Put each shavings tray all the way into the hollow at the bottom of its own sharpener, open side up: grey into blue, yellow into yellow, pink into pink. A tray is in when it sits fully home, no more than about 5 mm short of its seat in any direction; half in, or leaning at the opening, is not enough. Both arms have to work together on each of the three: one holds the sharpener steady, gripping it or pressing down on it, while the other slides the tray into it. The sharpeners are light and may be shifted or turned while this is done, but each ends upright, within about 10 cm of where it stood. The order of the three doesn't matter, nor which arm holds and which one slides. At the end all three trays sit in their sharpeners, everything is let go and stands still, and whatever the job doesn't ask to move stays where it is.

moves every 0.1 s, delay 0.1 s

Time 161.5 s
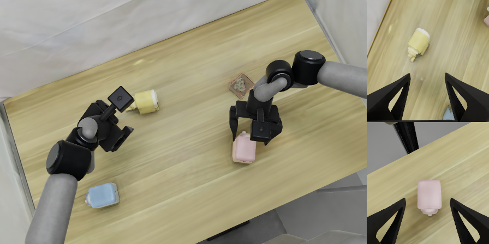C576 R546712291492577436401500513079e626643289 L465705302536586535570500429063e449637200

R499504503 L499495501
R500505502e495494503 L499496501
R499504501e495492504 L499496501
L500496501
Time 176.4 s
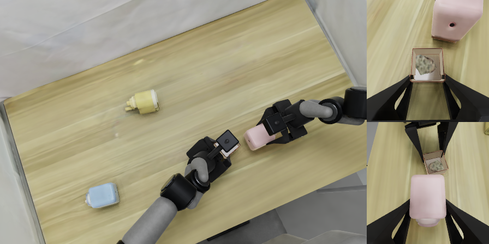C576 R556720297443578473457500590053e641622276 L531732288550575542564500423052e460667202

L502501504
L502500506
L502501503
hold
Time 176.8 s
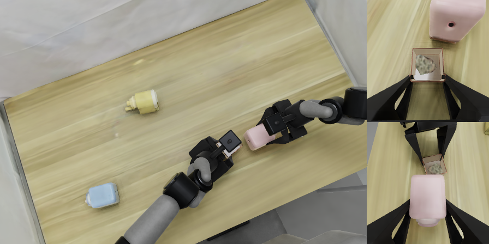C576 R556720297443578473457500590053e641622276 L532733289550575542564500423052e460667204

hold
hold
hold
hold
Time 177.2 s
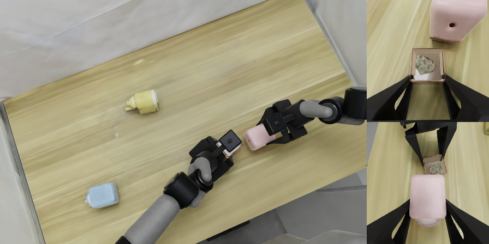C576 R556720297443578473457500590053e641622276 L532733289550575543564501423052e460667204

hold
L502500500
L504500499
L505500498
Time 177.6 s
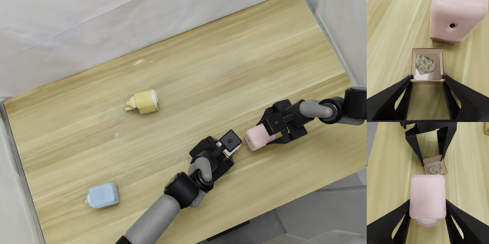C576 R556720297443578473457500590053e641622276 L532733289550575543564501424052e460667204

L505499498
L505499498
L504499498500499500500e499497505
L505500498e499497506
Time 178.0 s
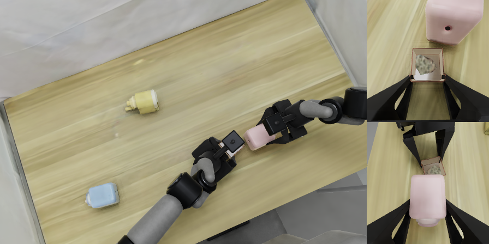C576 R556720297443578473457500590053e641622276 L534733288550575543565501424052e461668205

L505499501
L504498504
L504498502
L504500500
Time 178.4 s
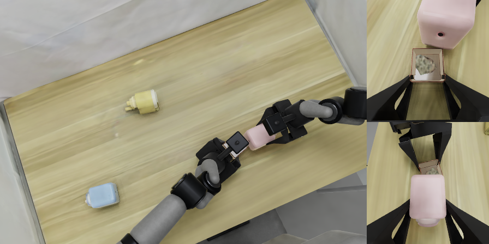C576 R556720297443578473457500590053e641622276 L537733288550575544565501424052e461668206

L505501499
L505500499
L504500499e500497507
L504500499e500497507
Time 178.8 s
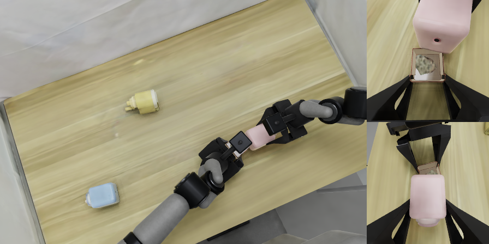C576 R556720297443578473457500590053e641622276 L539733288550575543565501424052e462669207

L504499501
L504498502
L503499499500501500500
L503501497
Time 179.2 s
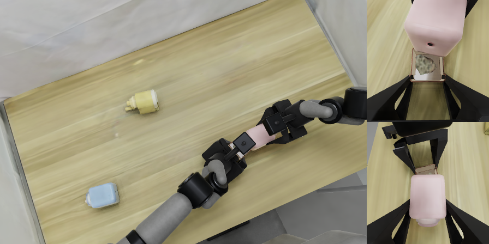C576 R556720297443578473457500590053e641622276 L541733288550575544565501424052e462668208

L503501496499504500500
L504500497499506500500
L503500500500509501500
L504499503500510500500e496489512
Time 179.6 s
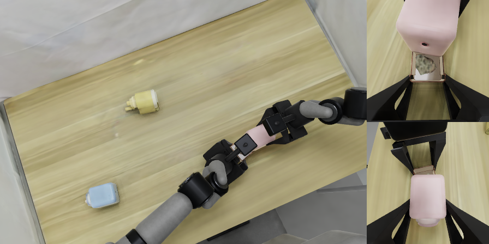C576 R557720296443578473457500590053e641623276 L542734287552576540561500421052e462667210

L504499504500510499500e497490512
L503498505500509500500
L502498504500507500500
L503498504500506500500
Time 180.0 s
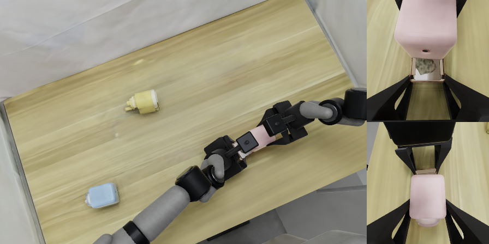C576 R557721296443578473457500590053e641623275 L543734288556576534551500414052e461665214

L502499505500505500500
L503499505500505500500
L502499504500504500500
L502499504
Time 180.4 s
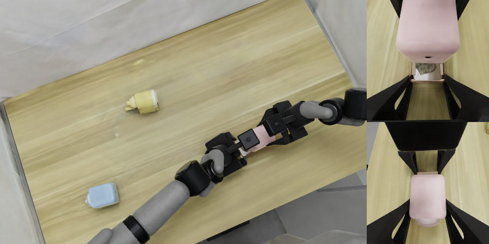C576 R557721296443578473457500590053e641623275 L544733290558576530546500411052e461664216

L503500504500502500500
L503500505
L503500505
L503501504
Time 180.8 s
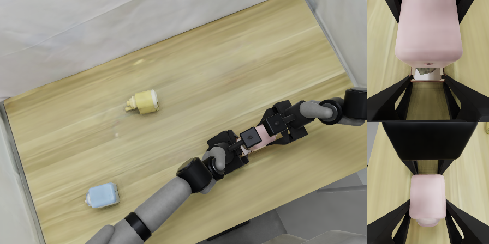C576 R557721296443578473457500590053e641623276 L545734291559575529545499411052e462665217

L502500503
hold
hold
L498501501
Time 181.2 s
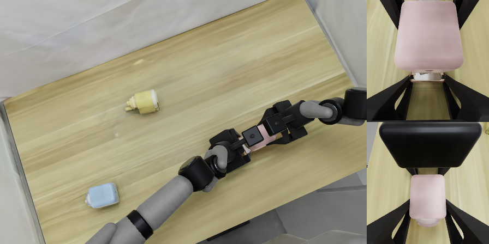C576 R557721297443578473457500590053e641623276 L546734292559575529544499410052e463665218

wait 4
L499500500500501500514
L499500500500501500513
L499500501500500500509
hold
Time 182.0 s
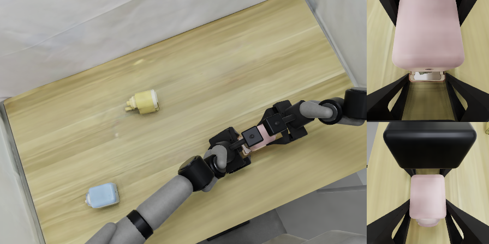C576 R557721297443578473457500590053e641623276 L546734291559576528543499410064e463665218

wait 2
R500503500 L495499498502500497500
R500507500 L489500494504500494500
R500508500 L488503488503500493500
R499508500 L494506481502500493500
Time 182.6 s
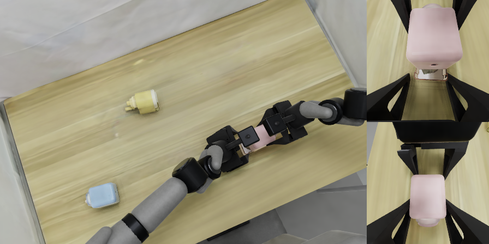C576 R557722296443578473458501591053e641623276 L544733292563571532543501410064e461664216

R499505501 L505503481501500495500
R500505501 L509502482
R499503502 L514498491
R498502502 L515499499
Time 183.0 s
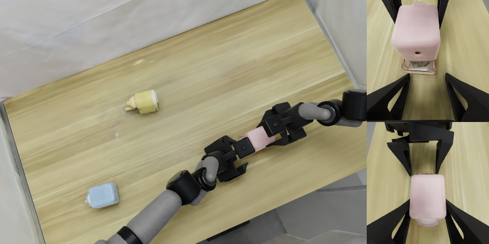C576 R557724296444578473458502591053e641625276 L545734286567567532543500410064e460664211

R498502502 L511499503
R499501502 L512497503
L508501501
L508501501
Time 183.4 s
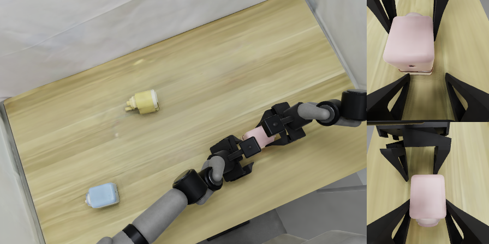C576 R557724296443578472458501591053e641625277 L548734287567567532543500410064e462666212

L506502500
L505501500
L507501500
L508501500
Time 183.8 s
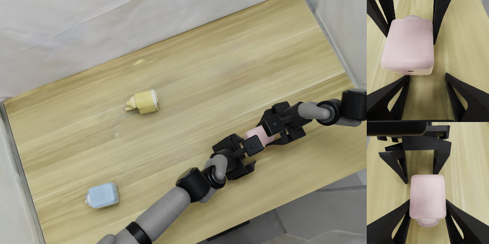C576 R557724297443578473458501591053e641625277 L550734288567567532543500410064e462667213

R499501498 L509500500
R499501497 L508500498
R499501498 L507499497
R499500498 L507500496
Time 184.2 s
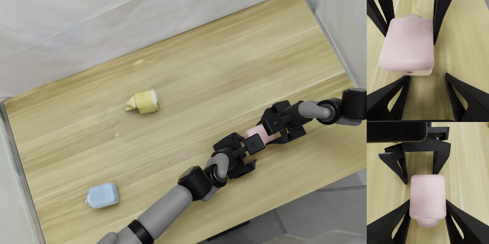C576 R557724298443578474458500591053e641625277 L550734289566568533544501410064e463668214

R498500498 L507500496
R499500498 L507500497
R499500498 L506500497
R499500498 L507500497
R499501498 L507499496
R499500498500500501521 L499498493
R498500498500500501521 L492497489
R499500498500500500514 L494498491
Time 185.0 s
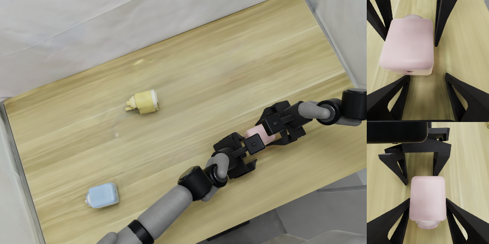C576 R557724297443578474458500591065e641625277 L550734289566567533544501410064e463668214

L497501494
R504488501 L498491494
R507476503 L494483492
R516462508 L488472490
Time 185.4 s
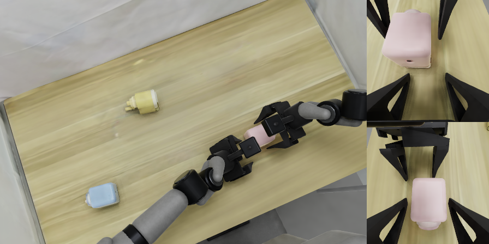C576 R557722297443578474458499591073e641623275 L547732287566567533544501410064e461665211

R521454511 L483469489
R522460511 L486471490
R519469509 L489478492
R510483504 L495488494
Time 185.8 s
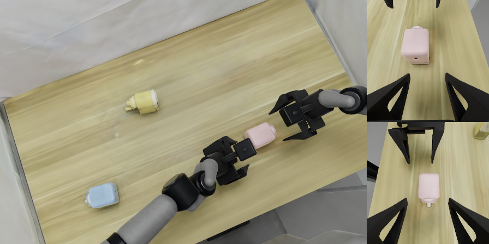C576 R564708300443578474458500591073e644612269 L542721284567567533543501410064e456656208

R503492502 L499495497
R499497499 L501498498
R499497498 L501498498
R499497499 L501498498
R499497499 L501498498
R499497499 L501498498
R500497499 L501498498
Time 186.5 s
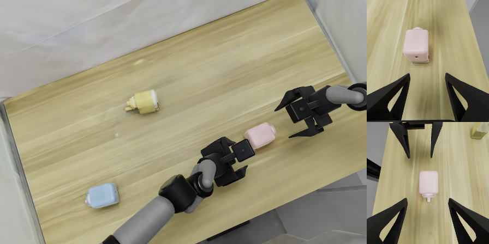C576 R566706301443578475458499591073e644610267 L541720283567567533543501410064e455653207

R499497499 L501499499
R499498499
R499498499
R499498500
R499498500
R500498500
R500498500
R500498500
R500498500
R500498500
R499498500
R499498500
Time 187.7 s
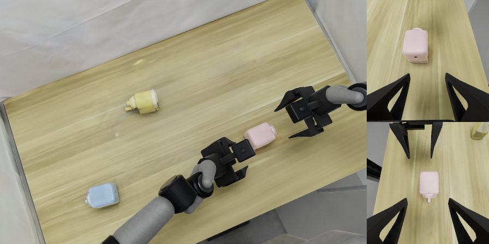C576 R566705301443578474458500591073e644610267 L541720283567567533543500410064e455653207

hold
hold
hold
hold
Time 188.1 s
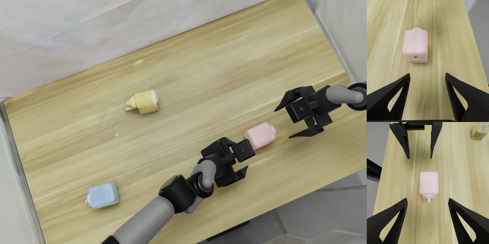C576 R566705301443578474458500591073e644610267 L541720283567567533543500410064e455653207

hold
hold
hold
hold
